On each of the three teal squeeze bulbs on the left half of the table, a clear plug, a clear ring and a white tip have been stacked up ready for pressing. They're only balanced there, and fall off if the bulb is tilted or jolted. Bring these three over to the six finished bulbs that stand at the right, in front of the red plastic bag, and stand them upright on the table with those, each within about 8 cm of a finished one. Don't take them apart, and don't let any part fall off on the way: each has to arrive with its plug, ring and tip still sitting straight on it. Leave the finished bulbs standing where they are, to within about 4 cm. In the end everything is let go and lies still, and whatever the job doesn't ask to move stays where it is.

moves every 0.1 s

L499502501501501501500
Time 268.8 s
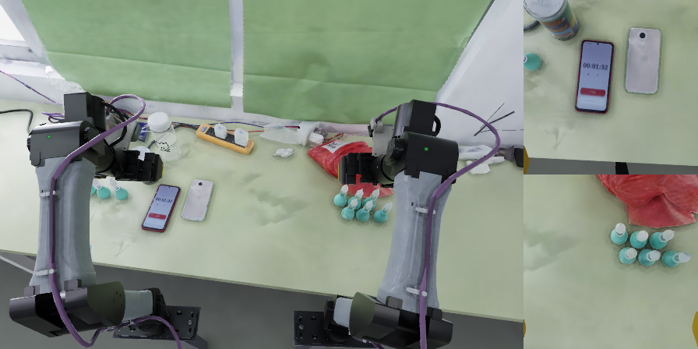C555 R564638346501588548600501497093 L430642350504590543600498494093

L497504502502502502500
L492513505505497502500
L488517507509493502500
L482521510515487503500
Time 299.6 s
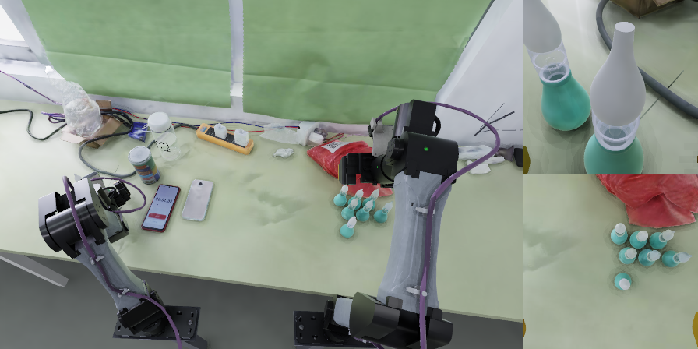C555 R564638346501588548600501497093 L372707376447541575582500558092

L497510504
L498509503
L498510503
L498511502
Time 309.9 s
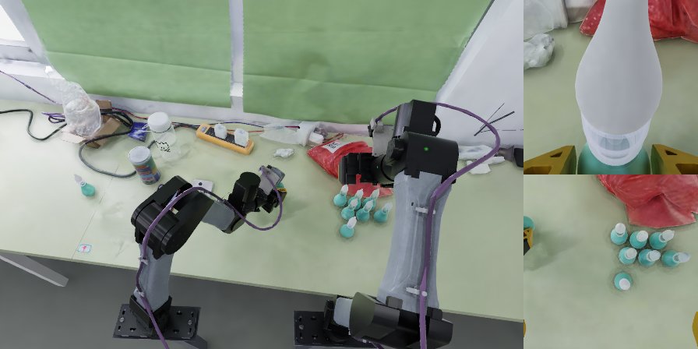C555 R564638346501588548600501497093 L521701379565542563570499429038

L551497499501515500500
L551498498501515500500
L550500497501514500500
L551502496501514500500
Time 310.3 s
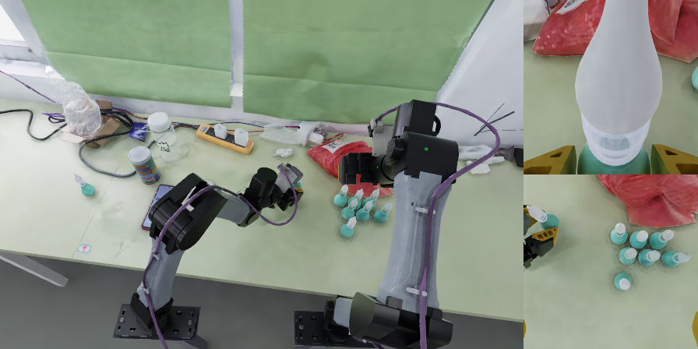C555 R564638346501588548600501497093 L533702379572541556562499421038

L552502497501514500500
L549501497501514500500
L545504498500513500500
L539507497500511500500
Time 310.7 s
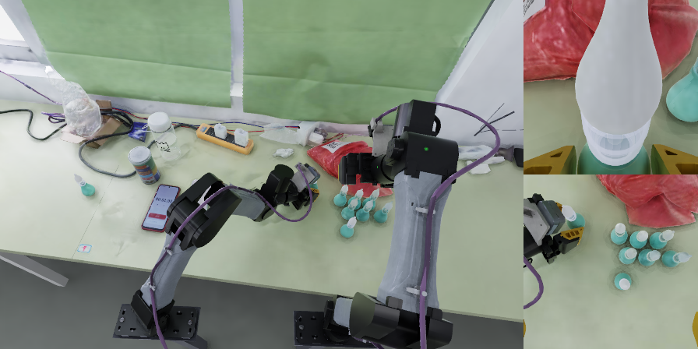C555 R564638346501588548600501497093 L548704380578541546551499414038

L534509497500510500500
L528508495500508500500
L522507495501507500500
L517505496502505499500
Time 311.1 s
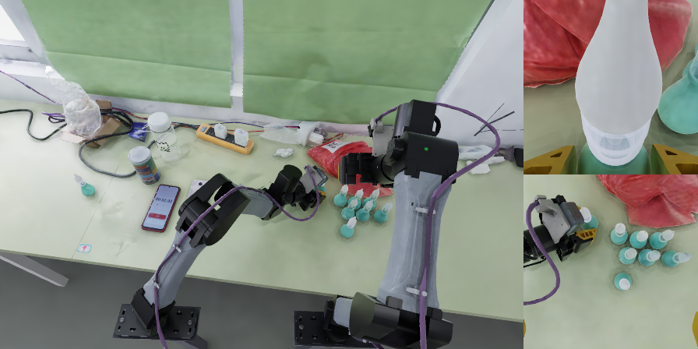C555 R564638346501588548600501497093 L554709380580543542547498412038

L515504497502504499500
L514504497502504498500
L515501497503504498500
L515497497503504497500
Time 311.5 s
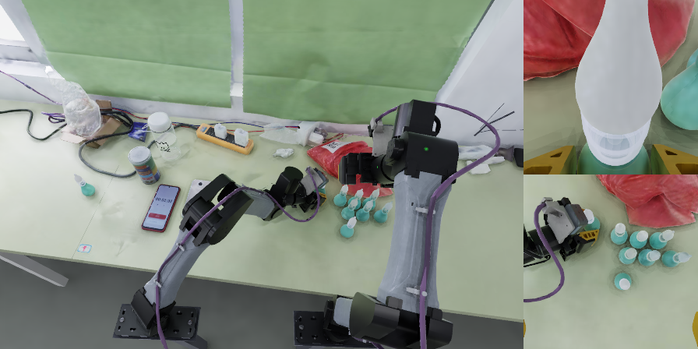C555 R564638346501588548600501497093 L555712380580544541546498411038

L514500497503503498500
L512503496502503498500
L512503496502503498500
L511503495502503498500
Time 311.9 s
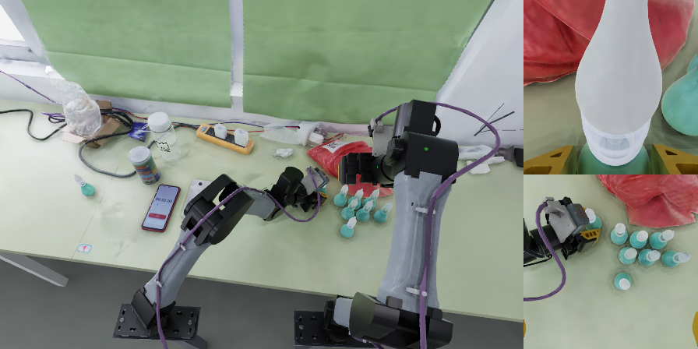C555 R564638346501588548600501497093 L556712380581542541546499411038

L510503495501503499500
L509503494501503499500
L509503494
L509503494
L509502494
L509503494
L509502494
L509503494
L509503494
L509503494
L509502494
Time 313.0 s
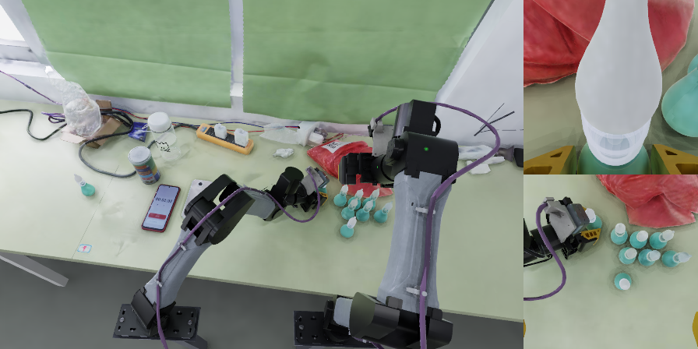C555 R564638346501588548600501497093 L556712380581542541546499411038

L509502494
L509503494
L508502494
L508503494
L508503494
L508502494
L508502494
L508503494
L508503494
L508502494
L508503494
L508502494
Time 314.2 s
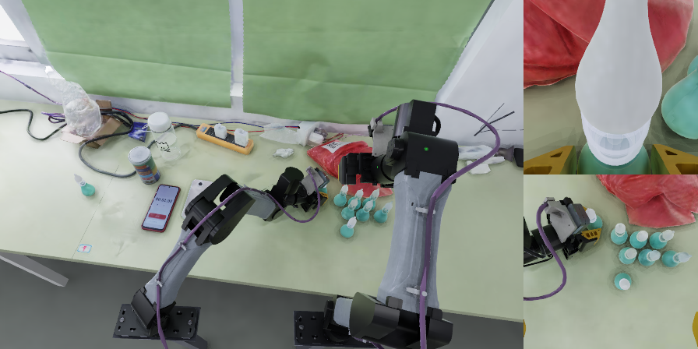C555 R564638346501588548600501497093 L556712380581541541545499411038

L504501497500502500514
L500500500
L500500500500502500518
L501499500501502500510
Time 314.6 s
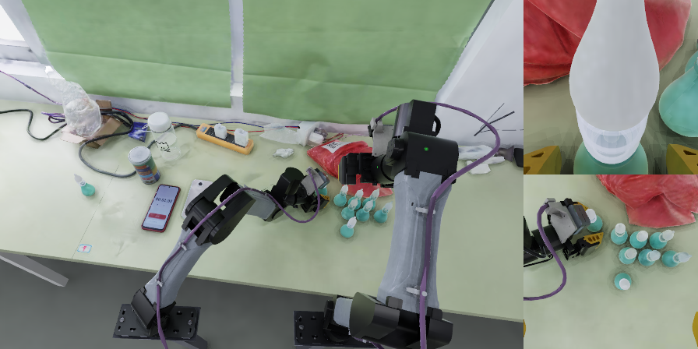C555 R564638346501588548600501497093 L557712380582541540544499410058

L502499499501502500505
L502499499
hold
hold
L499495499
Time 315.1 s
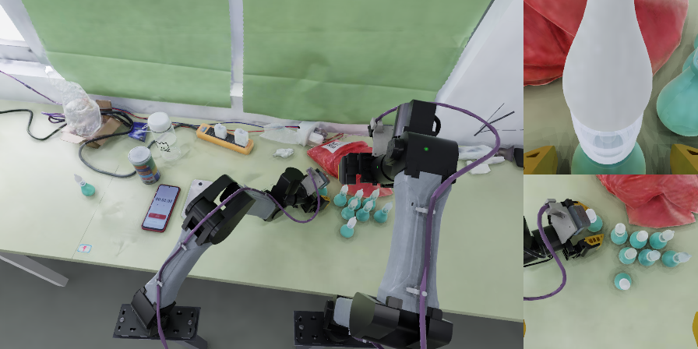C555 R564638346501588548600501497093 L557712380582541539543499410060

L498491499
L488480494
L478468490500499500500
L467460488501496500500
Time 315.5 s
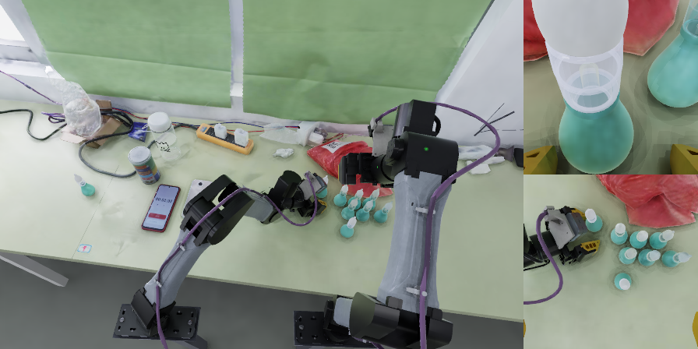C555 R564638346501588548600501497093 L554715377581545537543498410060

L462445493504494497500
L461444497505492496500
L457454498505490496500
L455463499505488496500
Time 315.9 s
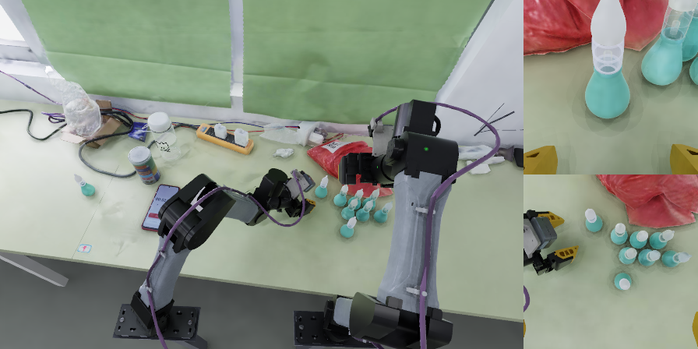C555 R564638346501588548600501497093 L541706372579546540546497411060

L453467500505486496500
L453467503506483496500
L452464505507482495500
L453463506507481494500
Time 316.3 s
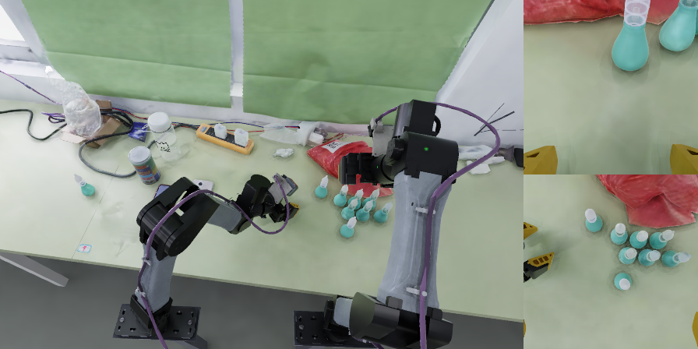C555 R564638346501588548600501497093 L527705368573548548555498417060

L451465507507481494500
L450468507507480494500
L450470507507480495500
L449471506507480495500
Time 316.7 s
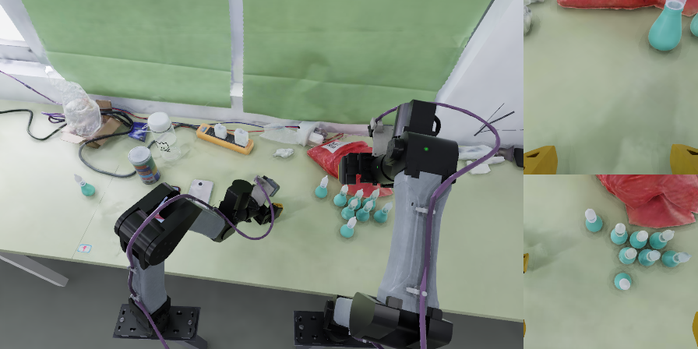C555 R564638346501588548600501497093 L514703368567548557565498424060

L449470507507480495500
L448471506508480495500
L448472506508480495500
L448474505507480495500
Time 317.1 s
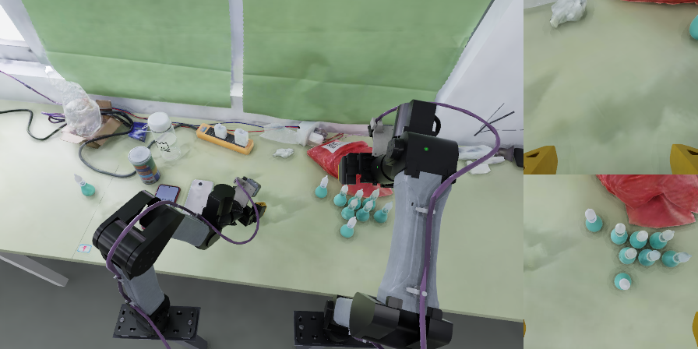C555 R564638346501588548600501497093 L498702367556547568577500436060

L448475505507480496500
L448475505507480496500
L447477504507480496500
L447478503507481496500
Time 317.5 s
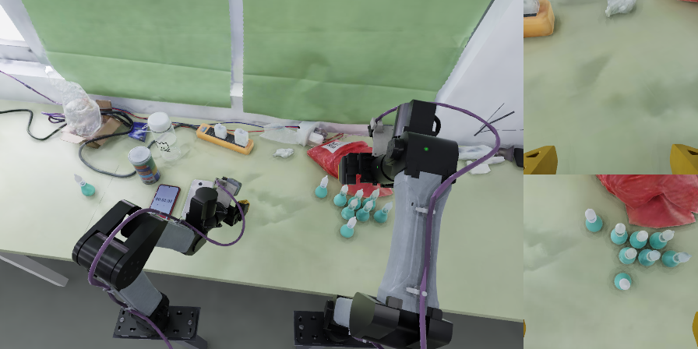C555 R564638346501588548600501497093 L483700368545547576586500449060

L447479503507481497508
L447479503507481497508
L448479502507481497505
L447481501506481497506
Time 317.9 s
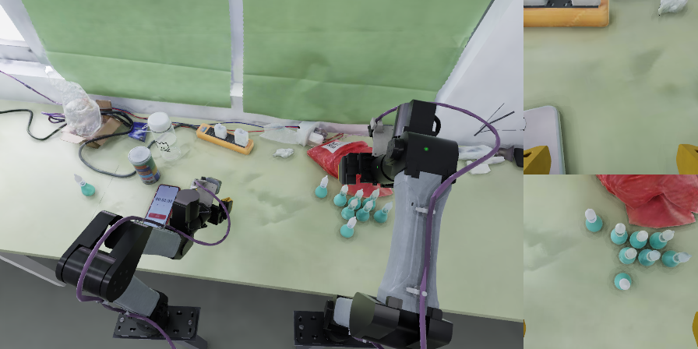C555 R564638346501588548600501497093 L468699368533546583593500462069

L447483500506481498506
L448484500505481498500
L448487498504481499500
L447487498504481499500
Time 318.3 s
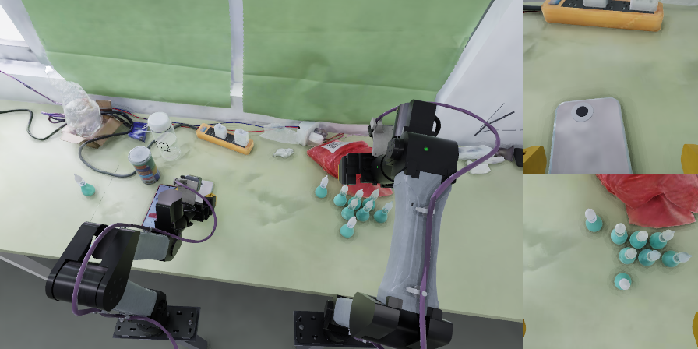C555 R564638346501588548600501497093 L454696370520543588597500477073

L447490496503481499500
L447492495502481499500
L448493494502482499500
L449493494502483499500
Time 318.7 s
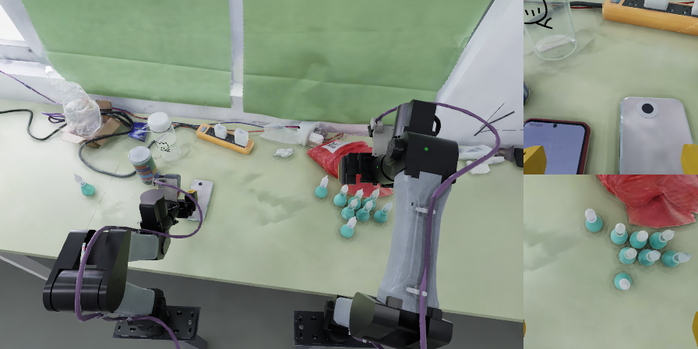C555 R564638346501588548600501497093 L438696370504543590600500495073

L450493494502483500500
L451493494503483500500
L453492495503484500500
L452492496503484500500
